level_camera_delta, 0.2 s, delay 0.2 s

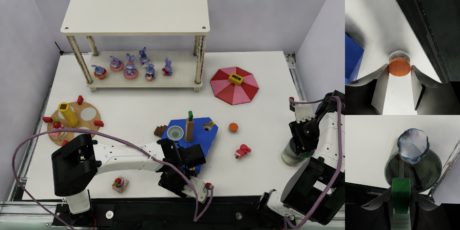R 430 817 369, -1 98 21, 96 -5 26, 20. L -8 904 281, 17 98 -11, -50 0 -86, 35. Camera 942, -1 85 53, 100 1 0

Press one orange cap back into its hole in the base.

R500500499500500499519 L496493499499499502488
